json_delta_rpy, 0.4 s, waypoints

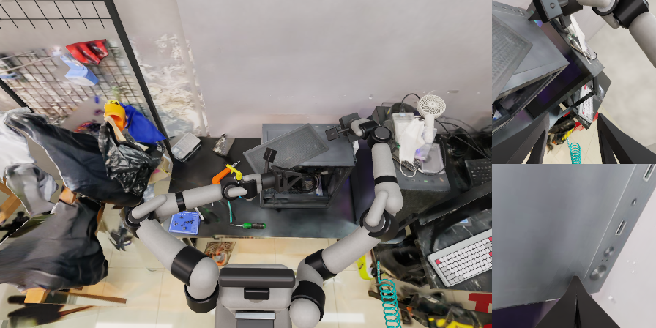R 602 -364 467, 44 8 -89, 84 32 44, 0. L 369 -140 535, 33 -93 -18, -66 -36 66, 44. Camera -107 11 1437, 50 2 -87, 2 -100 -2

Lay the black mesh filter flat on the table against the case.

{"right": {"position": {"x": -1.0, "y": -0.9, "z": -4.9}, "rotation": {"roll": -0.4, "pitch": 1.0, "yaw": 0.2}}, "left": {"position": {"x": -8.9, "y": -2.6, "z": -23.8}, "rotation": {"roll": -21.3, "pitch": 9.3, "yaw": 16.4}, "grip": 0.50}}
